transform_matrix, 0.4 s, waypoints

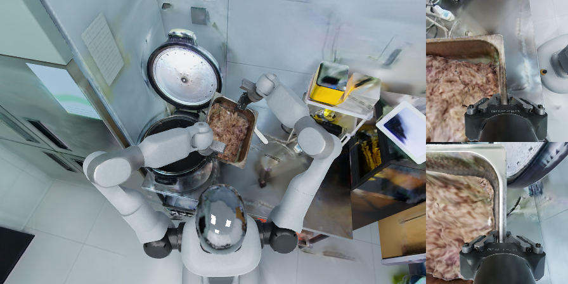R 652 -110 402, 33 39 -86, 92 -33 20, 12. L 375 1 346, 16 -22 -96, -90 36 -23, 13. Camera -149 11 1374, 52 0 -85, -3 -100 -2
right matrix: 0.208 0.922 0.328 0.652 0.858 -0.333 0.391 -0.110 0.470 0.200 -0.860 0.402; gripper: 0.012
left matrix: -0.399 -0.903 0.159 0.375 -0.906 0.361 -0.221 0.001 0.142 -0.233 -0.962 0.346; gripper: 0.013

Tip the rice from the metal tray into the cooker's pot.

right matrix: 0.178 0.922 0.344 0.662 0.850 -0.321 0.418 -0.056 0.496 0.218 -0.841 0.429; gripper: 0.000
left matrix: -0.357 -0.912 0.201 0.386 -0.929 0.325 -0.175 0.057 0.094 -0.249 -0.964 0.369; gripper: 0.000
